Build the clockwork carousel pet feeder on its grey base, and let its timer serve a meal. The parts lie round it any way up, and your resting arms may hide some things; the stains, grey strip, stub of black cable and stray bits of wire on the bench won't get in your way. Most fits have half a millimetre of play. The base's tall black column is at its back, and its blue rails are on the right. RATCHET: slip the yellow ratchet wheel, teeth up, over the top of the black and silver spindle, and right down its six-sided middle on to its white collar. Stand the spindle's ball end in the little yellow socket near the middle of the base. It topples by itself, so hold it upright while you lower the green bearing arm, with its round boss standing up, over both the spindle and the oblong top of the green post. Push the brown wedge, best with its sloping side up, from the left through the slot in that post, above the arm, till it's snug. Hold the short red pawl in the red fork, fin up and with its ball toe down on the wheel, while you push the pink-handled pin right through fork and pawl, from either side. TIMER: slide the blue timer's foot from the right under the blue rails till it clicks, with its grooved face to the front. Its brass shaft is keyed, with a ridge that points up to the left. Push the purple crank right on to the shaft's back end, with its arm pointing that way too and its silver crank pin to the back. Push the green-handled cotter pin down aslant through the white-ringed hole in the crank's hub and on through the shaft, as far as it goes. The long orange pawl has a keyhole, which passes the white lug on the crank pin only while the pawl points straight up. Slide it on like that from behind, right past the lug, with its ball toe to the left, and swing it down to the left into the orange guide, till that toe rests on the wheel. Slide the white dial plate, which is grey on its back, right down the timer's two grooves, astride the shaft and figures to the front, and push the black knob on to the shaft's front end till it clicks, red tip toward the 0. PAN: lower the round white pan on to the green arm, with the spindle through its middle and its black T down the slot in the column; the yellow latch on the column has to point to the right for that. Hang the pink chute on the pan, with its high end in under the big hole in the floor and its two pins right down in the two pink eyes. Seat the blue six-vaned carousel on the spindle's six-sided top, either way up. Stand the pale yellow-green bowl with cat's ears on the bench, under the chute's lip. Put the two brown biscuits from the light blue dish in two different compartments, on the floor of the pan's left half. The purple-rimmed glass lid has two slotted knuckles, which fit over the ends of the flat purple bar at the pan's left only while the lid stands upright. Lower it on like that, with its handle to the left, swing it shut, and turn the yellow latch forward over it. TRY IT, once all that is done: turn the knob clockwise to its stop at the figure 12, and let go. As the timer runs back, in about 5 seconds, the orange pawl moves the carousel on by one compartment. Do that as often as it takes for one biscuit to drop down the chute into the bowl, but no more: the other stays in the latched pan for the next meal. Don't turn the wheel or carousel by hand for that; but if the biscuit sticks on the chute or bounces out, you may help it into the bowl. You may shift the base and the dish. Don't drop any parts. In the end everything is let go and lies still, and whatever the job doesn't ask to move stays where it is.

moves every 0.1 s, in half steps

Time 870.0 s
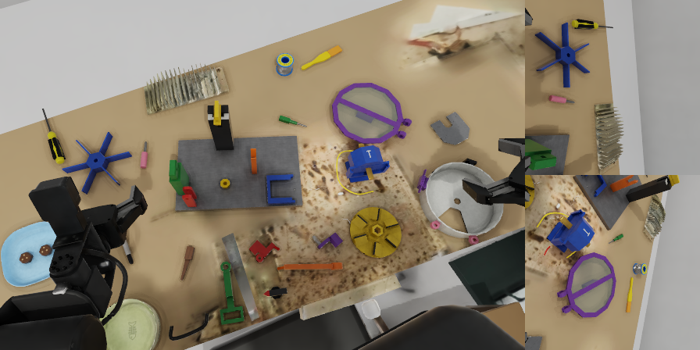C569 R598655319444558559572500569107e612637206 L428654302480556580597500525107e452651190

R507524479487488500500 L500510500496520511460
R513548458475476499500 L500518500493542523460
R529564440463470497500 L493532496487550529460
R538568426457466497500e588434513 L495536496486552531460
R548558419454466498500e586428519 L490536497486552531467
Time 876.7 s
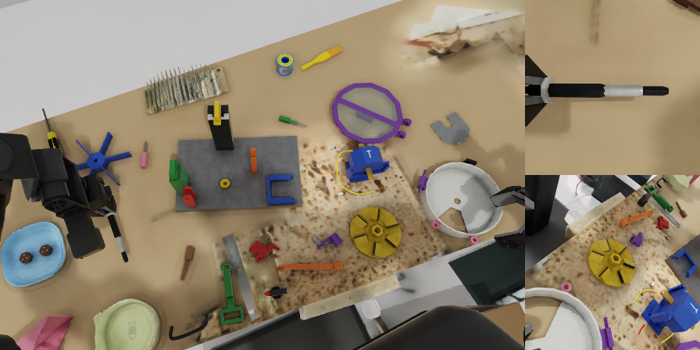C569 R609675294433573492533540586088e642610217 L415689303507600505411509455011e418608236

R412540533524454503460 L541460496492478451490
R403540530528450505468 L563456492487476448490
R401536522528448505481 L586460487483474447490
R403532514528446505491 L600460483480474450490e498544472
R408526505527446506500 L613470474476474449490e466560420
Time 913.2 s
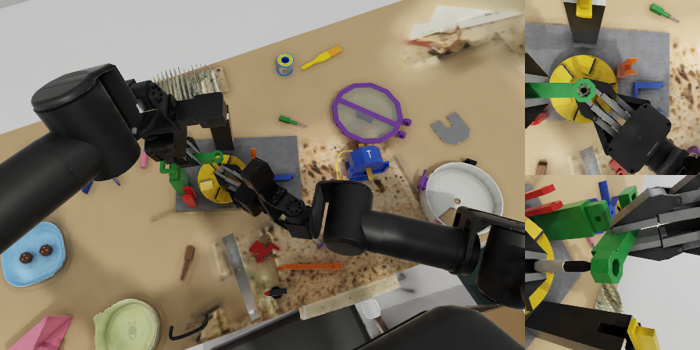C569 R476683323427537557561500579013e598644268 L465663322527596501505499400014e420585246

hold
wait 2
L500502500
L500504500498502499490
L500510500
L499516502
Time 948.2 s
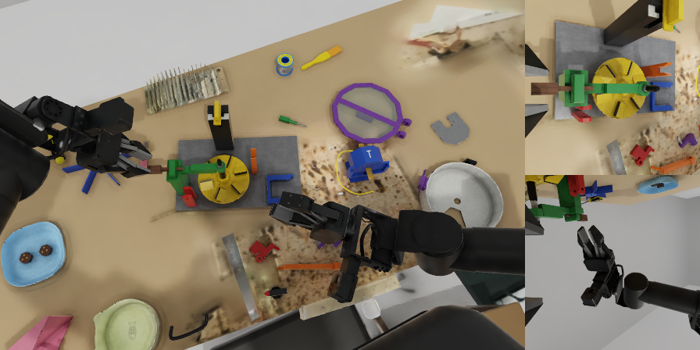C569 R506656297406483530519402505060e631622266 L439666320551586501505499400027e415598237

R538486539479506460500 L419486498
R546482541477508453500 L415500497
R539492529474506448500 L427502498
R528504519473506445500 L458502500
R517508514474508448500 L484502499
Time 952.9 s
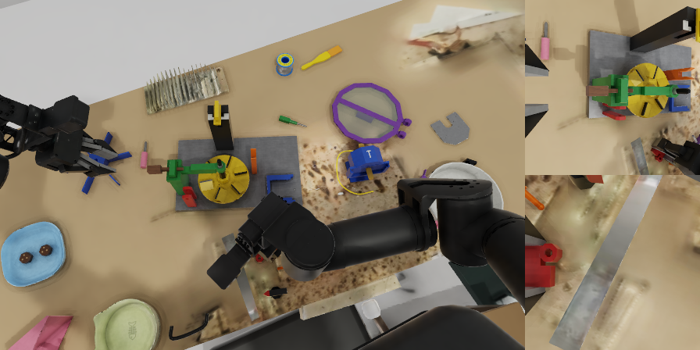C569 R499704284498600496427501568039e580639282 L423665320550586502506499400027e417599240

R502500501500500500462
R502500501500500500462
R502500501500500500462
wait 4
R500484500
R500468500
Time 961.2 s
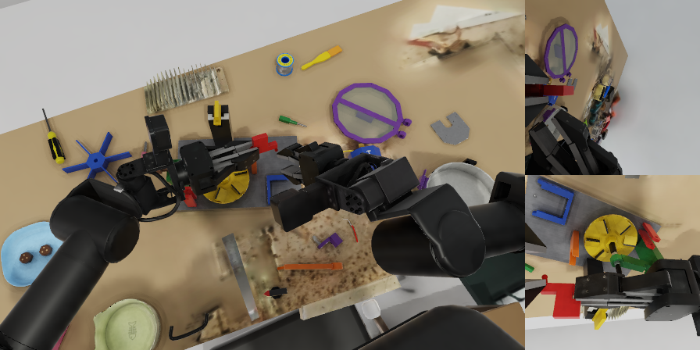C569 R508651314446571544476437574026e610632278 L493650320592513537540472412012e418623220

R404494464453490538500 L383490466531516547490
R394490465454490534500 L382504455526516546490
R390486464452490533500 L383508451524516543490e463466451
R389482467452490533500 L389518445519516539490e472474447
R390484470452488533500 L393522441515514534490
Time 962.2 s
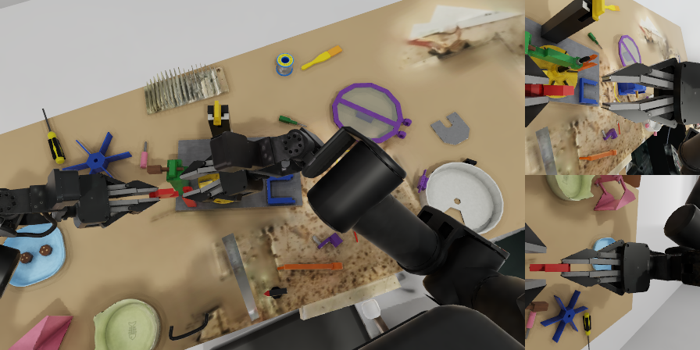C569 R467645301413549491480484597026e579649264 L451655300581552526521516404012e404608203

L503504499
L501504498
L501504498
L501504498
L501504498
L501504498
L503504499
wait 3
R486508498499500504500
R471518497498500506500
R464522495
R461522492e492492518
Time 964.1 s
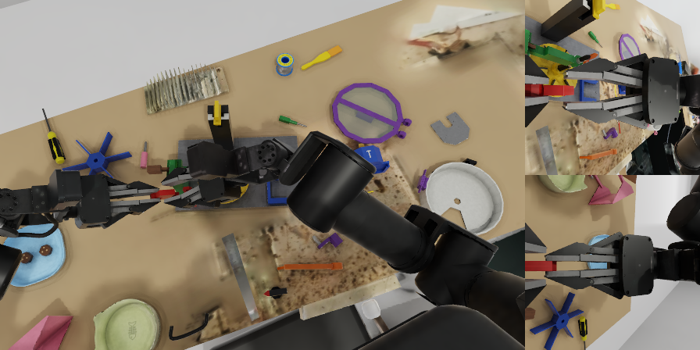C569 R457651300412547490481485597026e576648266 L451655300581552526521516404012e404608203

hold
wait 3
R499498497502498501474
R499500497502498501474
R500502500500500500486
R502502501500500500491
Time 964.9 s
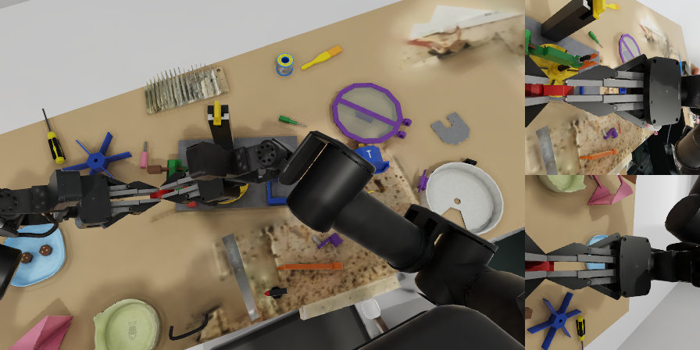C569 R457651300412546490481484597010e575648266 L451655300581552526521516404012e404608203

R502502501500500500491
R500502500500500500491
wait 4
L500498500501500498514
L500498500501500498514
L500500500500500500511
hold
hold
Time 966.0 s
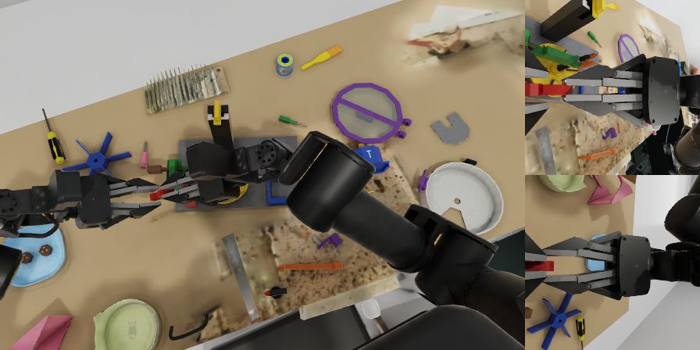C569 R457651300412546490481484597010e575648266 L451655300581552526521516404024e404608202

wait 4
L485490495
L469480490
L454468488
L445464487
L464476493
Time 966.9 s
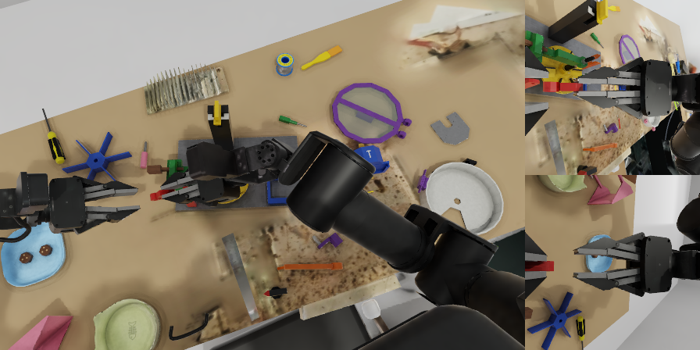C569 R457651300412546490481484597010e575648266 L442650297581552526520516403024e403605200

L487490500
hold
hold
R512508508497506482490 L496492505491482503512
R522518515494512465490 L495486511482466509512
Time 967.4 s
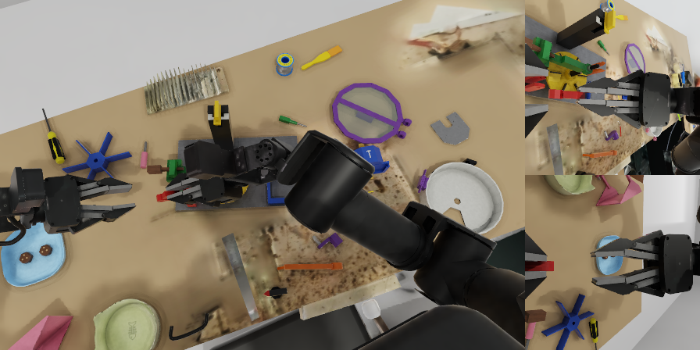C569 R459654301417555492483489598010e574647269 L441649298577555531530511405031e402603198

R530514524496516453491 L490488518477460512508
R537522530494516446491e458440596 L489496528475456513500
R542532538496516446491e463432593 L483510541474454515500
R554546548498516447491 L481518548477454514500
R544550539501508469491 L482530557477454514500
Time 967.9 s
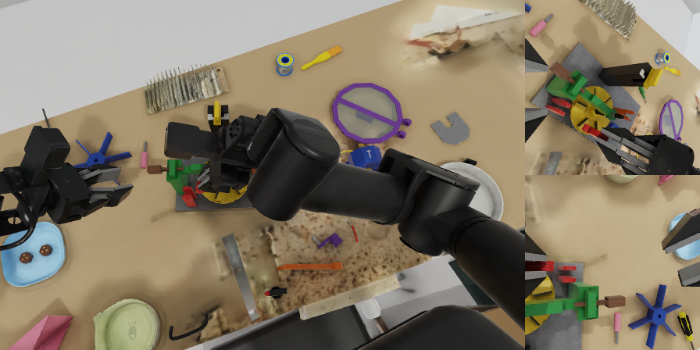C569 R472665310449586497495500600010e566635286 L435653307552573545568497426035e401599201

R528552525502502492491e513520477 L479540561475454513500
R519536514e514524475 L478552564476454511500
R508518500 L475560566475452513500
L478570564473452513500
R497496501 L480574563474452511500e569548607
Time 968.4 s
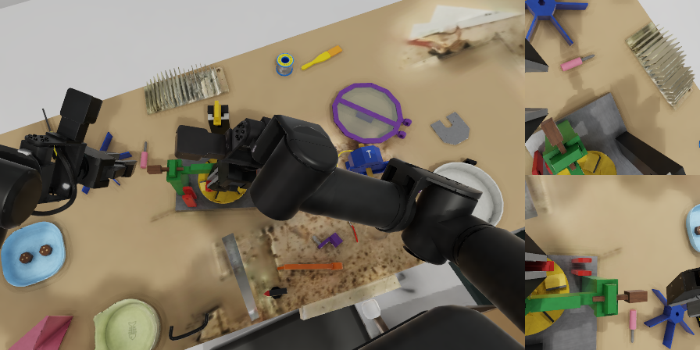C569 R475671312451587498495500600010e568638283 L428669323521589542593495464035e411606224

R497496501 L484582552474452511500e581546603
L491592543474452509500
L497586529477456507500
L501576517479462508500
L503544505487480502500
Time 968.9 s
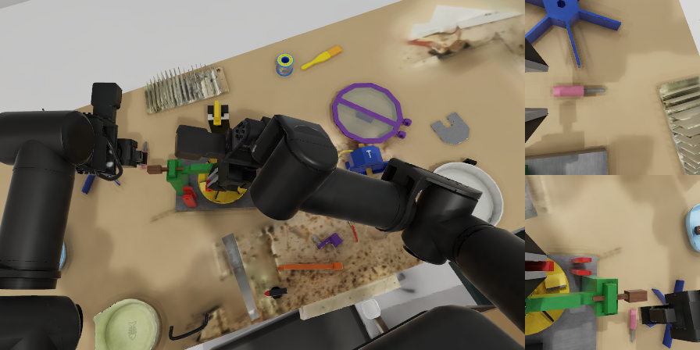C569 R475671312451587498495500600010e568638283 L426689332499596527600500501035e430614245

L504512501496494499500
L493496502
hold
hold
hold
L498514506
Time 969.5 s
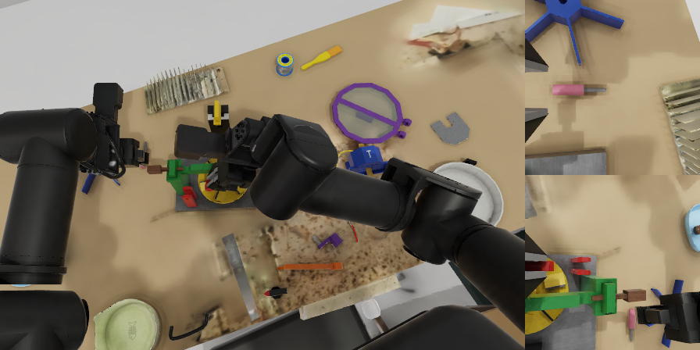C569 R474670312451587498495500600010e568638283 L425690332499596526600500503035e432613247

L499528510
L501536509
L501538511
L501538511
L501538509
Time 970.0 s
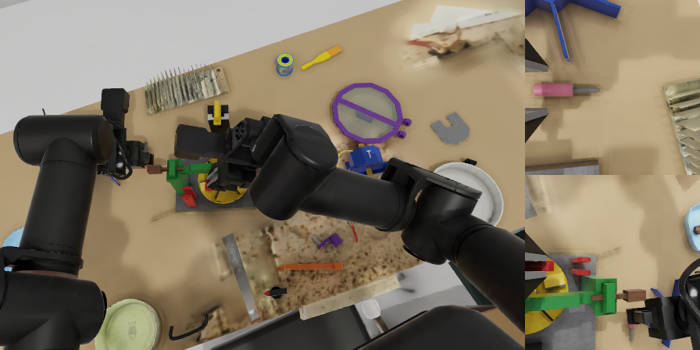C569 R474670312451587498495500600010e568638283 L426699335499596527600500503035e437613251

L500530506
L499522504
L499510502
hold
hold
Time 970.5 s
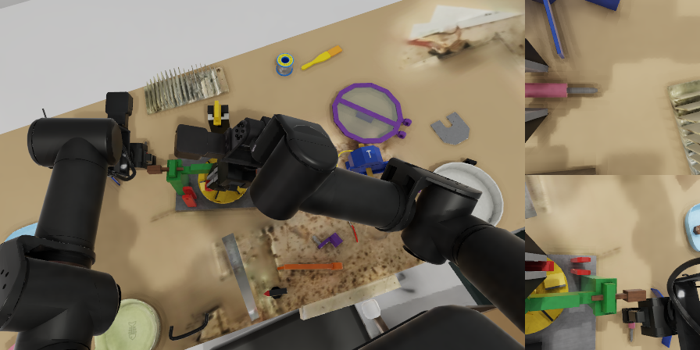C569 R474670312451587498495500600010e568638283 L426703336499597526600500503035e441612254

hold
L500500500500500500465
L500500500500500500465
L500500500500500500477
L500500500500500500488
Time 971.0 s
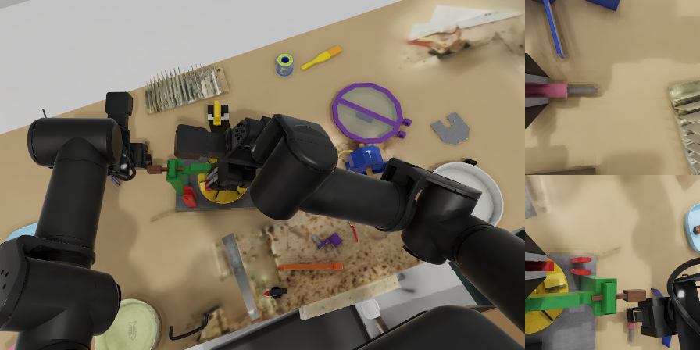C569 R474670312451587498495500600010e568638283 L426703336499597526600500503014e441612253

L500500500500500500488
L500500500500500500488
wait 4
L500484500
L500468500
L499448502
L499434502
L498454506
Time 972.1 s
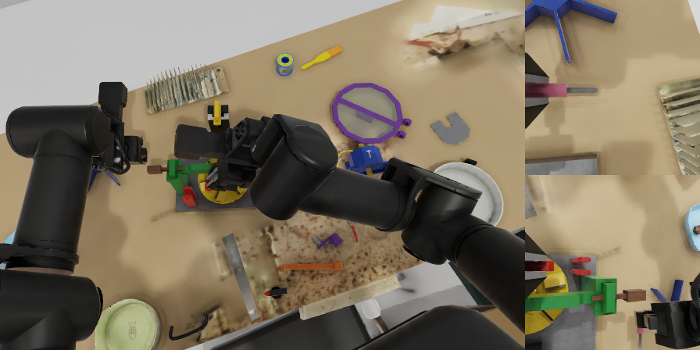C569 R474670312451587498495500600010e567638283 L426693336499597526600500503014e436611251

L498484506
hold
hold
R471492497 L500464475499500491490
R442482497498500499490 L501428450499500483490
R434494496 L498412432504498480490
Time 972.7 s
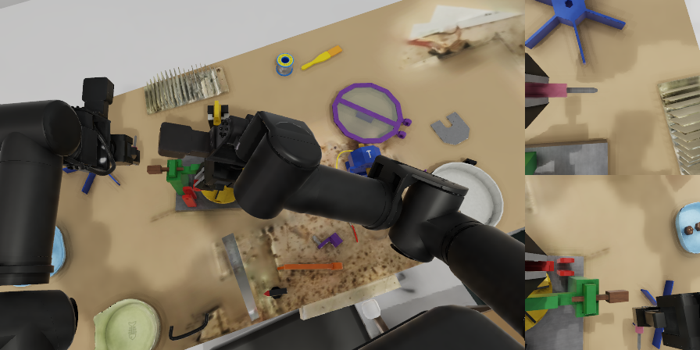C569 R467668312451587498496500600010e561636284 L426682329506597525600493503014e428611244

R444512499 L514416421505498478490
R471516497 L524426411503498476490e429502413
R492506498 L525432399501500475490e433500406
L536444384500500475490e438508389
L544456378500498473490e443506375
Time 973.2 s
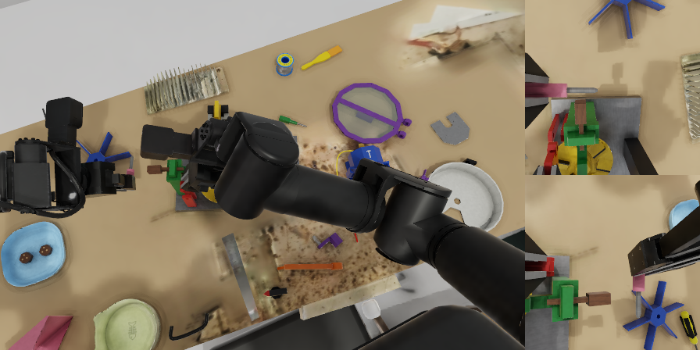C569 R461670311451587497495501600010e556635282 L435664306528592528595470504014e413614222

L557478377501498471490e453504368
L559500384500500473490
L573526401499500468490
L577546415501500465490
L570580457499500464490
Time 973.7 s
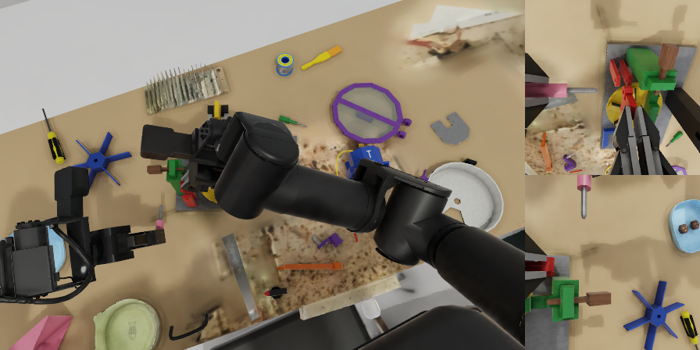C569 R462670311451587497495501600010e556635282 L452668282553579530583444503014e409619196

L558600497499498464490e537554490
L542592532499498468490e532542527
L520582544498498480490
L510540535501498490490
L505510512
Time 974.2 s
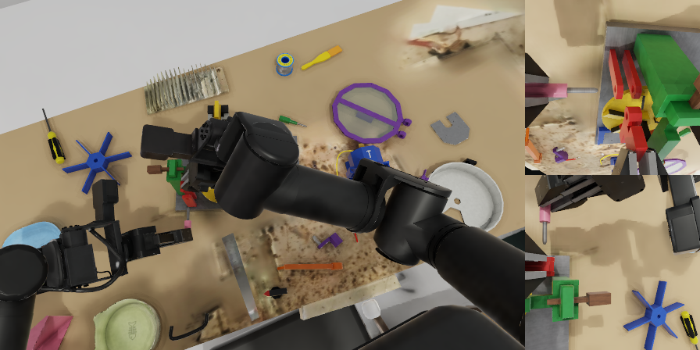C569 R461670311451587497495501600010e556635282 L460686288567568530570429504014e416628200

L498500506
hold
hold
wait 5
R500504500
R500508500501500503490
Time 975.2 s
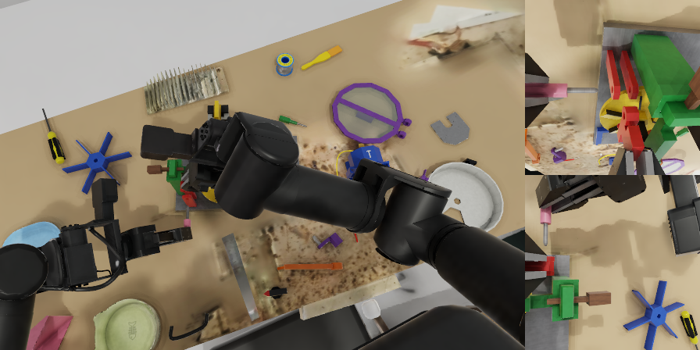C569 R461670311451587498495500600010e556635282 L460686289567567531570429504014e416628200

R500516500
R501518498
R500518500
R501516498
R499508497
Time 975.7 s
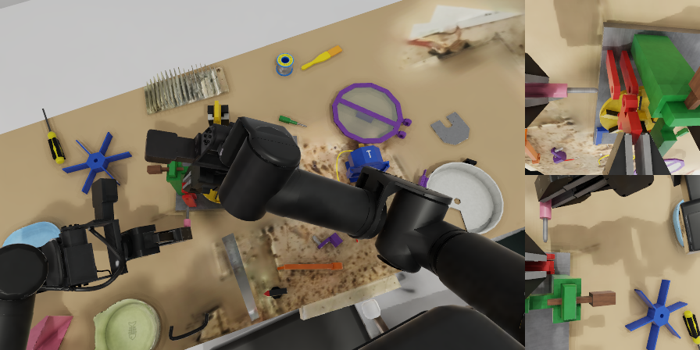C569 R461674312450586498495499600010e557637280 L460686289567567531570429504014e416628200

R499504496
R501504496
R501504496
R501504496
R501504496
R501504496
R501504496
R501504496
R501504496
R501504496
R501504496
R501504496
R502500494
R502496492
R500500492
R499502497
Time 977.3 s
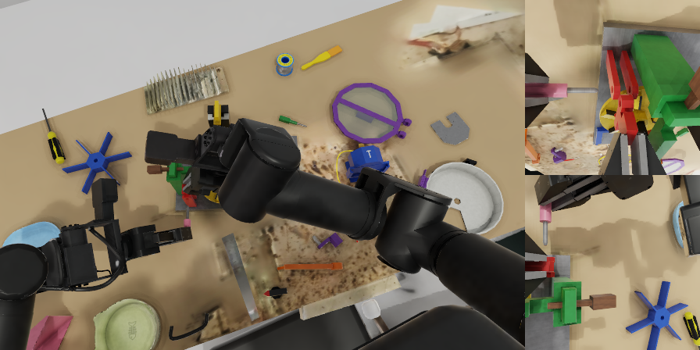C569 R462674311450587498496500600010e557637280 L460686289567567531570429504014e416628200

R501502498
R501502496
R501502498
R500502500
R499504502
R501504504e501492511
R502504501e503492511
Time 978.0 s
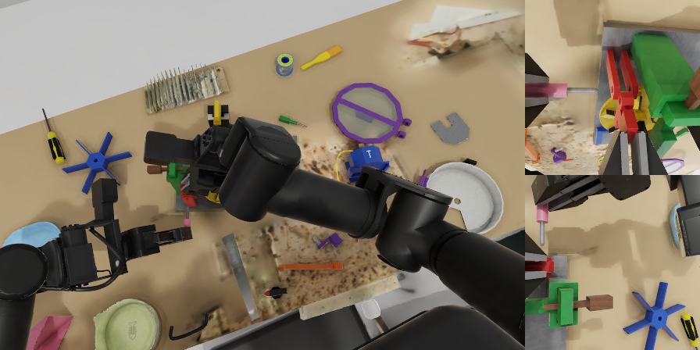C569 R461674311449586497495500600010e557637280 L460686289567567531570429504014e416628200

R508504500
R506504500
R504504501
R504504501
R504504501
R504504501
R504504501
R504504501
R504504501
R504504501
R504504501
R504504501
R504504501
R504504501
R504504501
R504504501
R505500504
R507498504
R506500506
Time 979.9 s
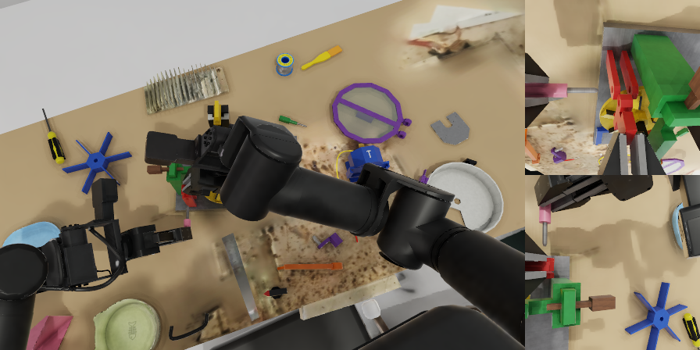C569 R461674311450586497495500600010e557637281 L460686289567567531570429504014e416628200

R505502506
R505502506
R505502506
R503502505
R501504504
R501504503
R500504500e501494509
R502504501e503494509
R508504502
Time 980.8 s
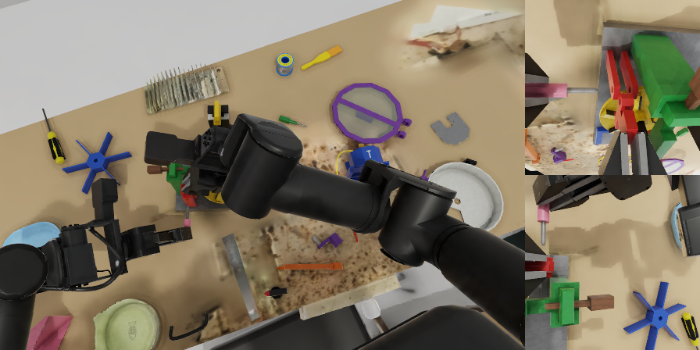C569 R461674311449586498495500600010e558636282 L460686289567567531570429504014e416628200

R508504502
R505504504
R503504503
R503504503
R503504503
R505504504
R503504503
R503504503
R503504503
R503504503
R503504503
R503504503
R503504503
R503504503
R503504503
R505500504
R505496506
R505500506
R503502505
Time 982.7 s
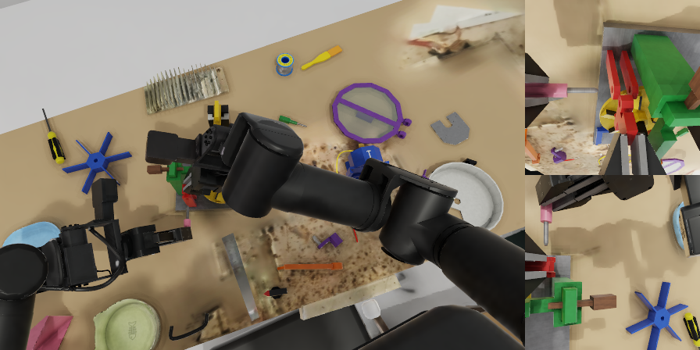C569 R462674311450586497495500600010e558636283 L460686289567567531570429504014e416628200

R503502505
R504502508
R505502506
R504502501
R502504501
R500504500e500494508
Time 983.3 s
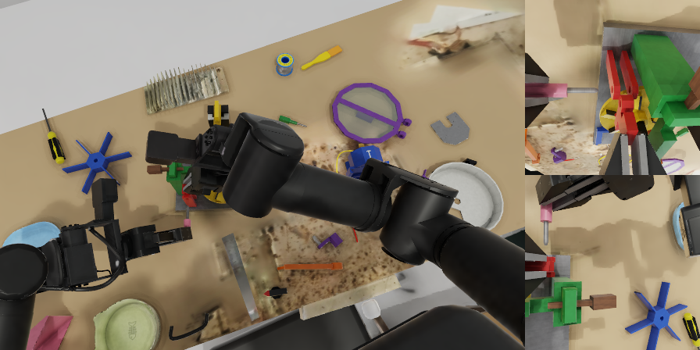C569 R462674311450586498495500600010e558636283 L460686289567567531570429504014e416628200

R499504502e499492510
R499498504
R497494503
R499492502
R497492501
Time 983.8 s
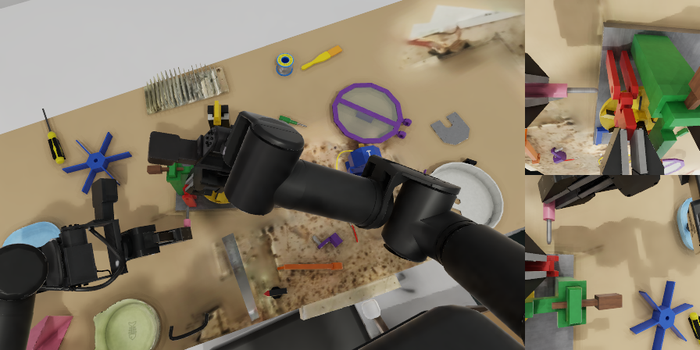C569 R463676311451587497496501600010e559635284 L460686289567567531570429504014e416628200

R496492501
R496492501
R496492501
R496492501
R497494501
R497496501
R497496501
R497496501
R497496501
R499496502
R499498502
R499498502
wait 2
R497508501
R496518501
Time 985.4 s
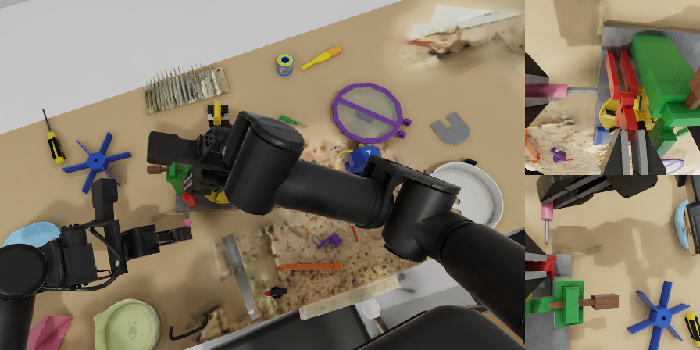C569 R462676311450587498495500600010e559635284 L460686289567567531570429504014e416628200

R496520499
R498516499
R498508499
R500504500
hold
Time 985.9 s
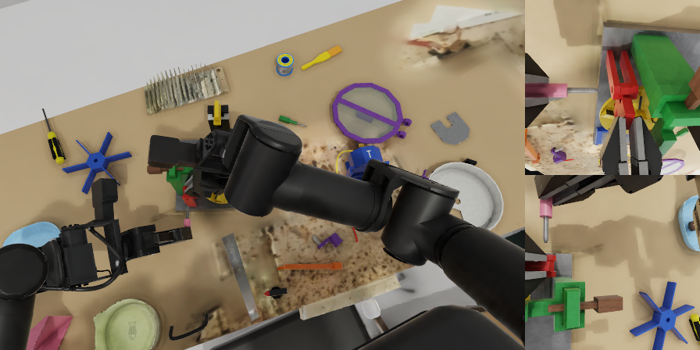C569 R462678311450587498495500600010e559636283 L460686289567567531570429504014e416628201

hold
L499498504
L496498505499500497490
L497498510
L498500514
L500500515e491488516
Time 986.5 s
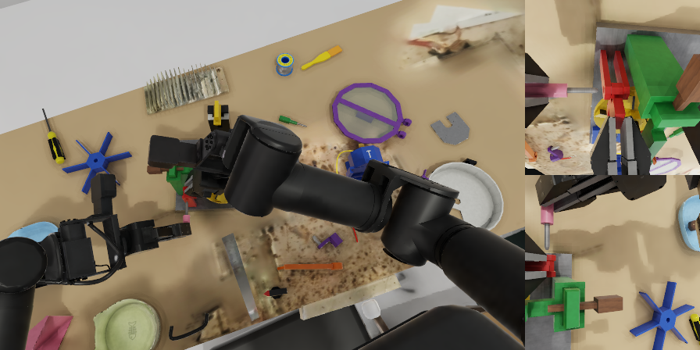C569 R461678311450587498495500600010e559636282 L459685291568567531569428504014e416628203

L498500512e490484513
L495502509
L498500512
L500500513
L498500512
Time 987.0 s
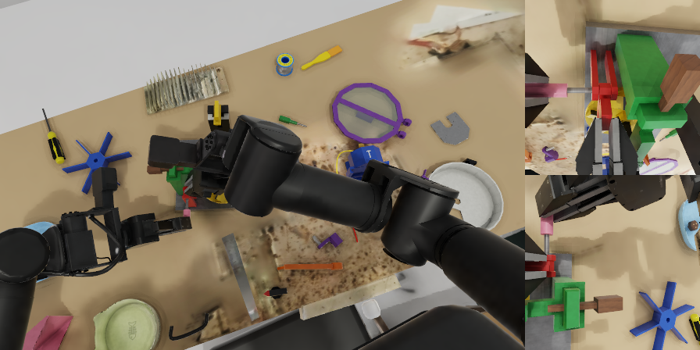C569 R461678311450587498495500600010e559636282 L459686294568567531569428504014e416627206

L500498508
L499498502
Le494492500
hold
hold
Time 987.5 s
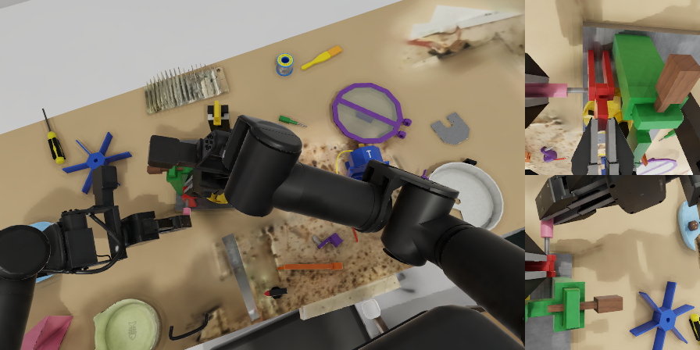C569 R461678311450587498495500600010e559636282 L459686295568567530569428504014e415626207

hold
hold
L500500513
L499500525
L497498529
L499498523501498498490
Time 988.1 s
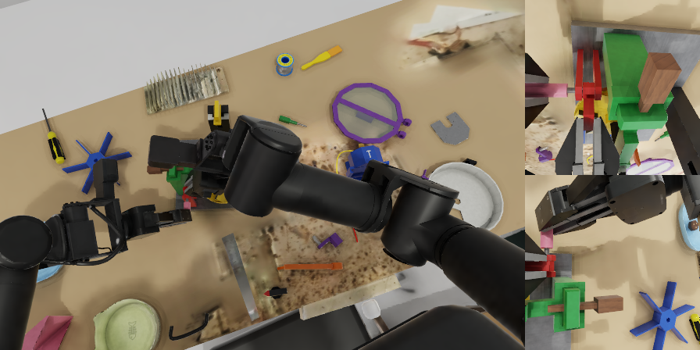C569 R461678311450587498495500600010e559636282 L459686298568567530569428504014e416626211

L498500518
L499500516
L498498512
L500498506e494492505
L500500506e493492502
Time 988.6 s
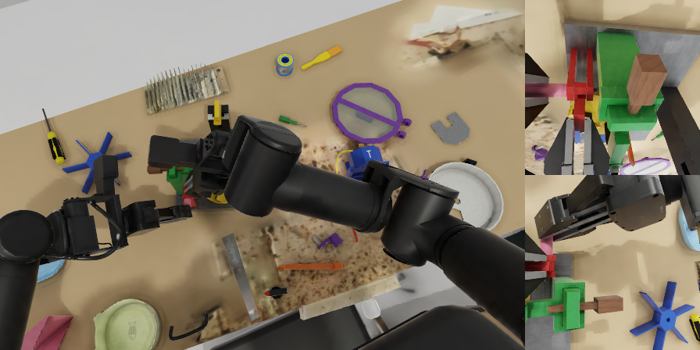C569 R461678311450587498495500600010e559636282 L459686300568566530568427505014e416625213

L498500506
L498500506
L500498506
L500498506
L499500504
L499500504
L498500506
L500500506
L501498504
L499498504
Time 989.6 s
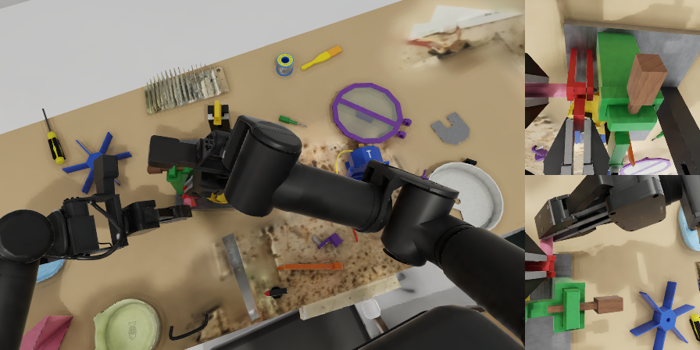C569 R461678311450587498495500600010e559636282 L459686300568566530569427505014e416624213

R500500500498500499514 L498500506502500501516
R500500500498500499508 L500500506502500501516
R499500502500500500505 L501500504502500501513
hold
hold
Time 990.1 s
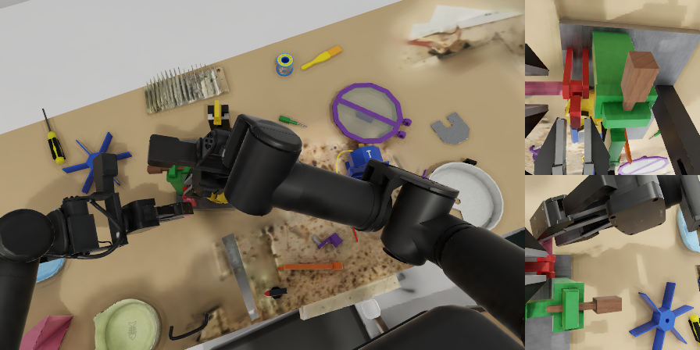C569 R461678311450587497495500600018e559636283 L458685301568566531569427504028e415624213

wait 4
R509486499 L488488492
R519470500 L476476488
R528454505 L459464483
R532446506 L455456484
R518466503 L469470492
